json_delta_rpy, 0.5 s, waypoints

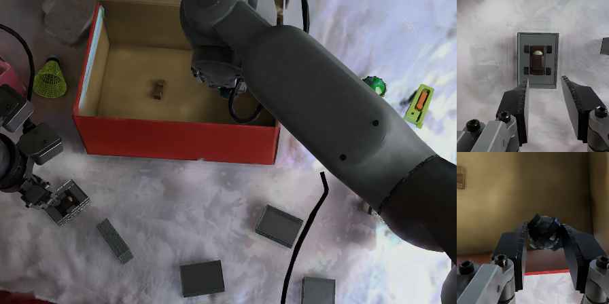R 606 -41 179, 25 5 -97, 7 -100 -3, 29. L 408 186 99, 15 -8 -98, -47 -89 0, 26. Camera 142 -153 975, 41 10 -91, 23 -97 0

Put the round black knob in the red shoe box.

{"right": {"position": {"x": 56.6, "y": 30.8, "z": -95.8}, "rotation": {"roll": -1.2, "pitch": -2.1, "yaw": 5.9}, "grip": 0.18}, "left": {"position": {"x": -0.4, "y": -0.5, "z": 0.3}, "rotation": {"roll": 0.0, "pitch": 0.1, "yaw": -0.1}}}
